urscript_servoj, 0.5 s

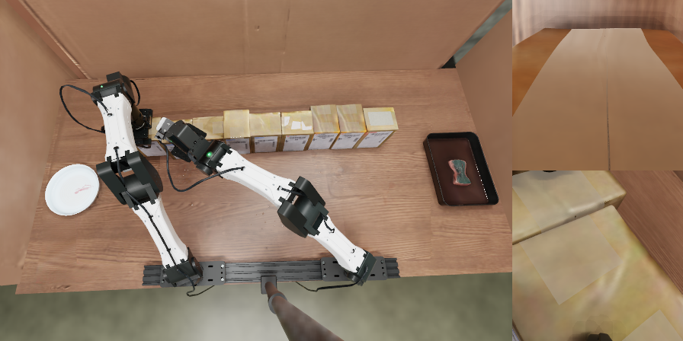R joints 55 142 129 -26 10 -13, 414 280 156, 61 52 -59, 77 -56 31, 0. L joints 18 139 133 -83 -3 -75, 448 408 98, 1 3 -100, 100 6 1, 79. Camera 34 43 908, 32 0 -95, -3 -100 -1
servoj([0.9592, 2.4731, 2.2441, -0.4589, 0.1703, -0.2307]) # right
rq_move(255) # right
servoj([0.3188, 2.4277, 2.3242, -1.4572, -0.0484, -1.3130]) # left
rq_move(40) # left

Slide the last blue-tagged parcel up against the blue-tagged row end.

servoj([0.9584, 2.4878, 2.2505, -0.4746, 0.1666, -0.2278]) # right
servoj([0.3228, 2.4132, 2.2831, -1.4543, -0.0329, -1.2997]) # left
rq_move(72) # left
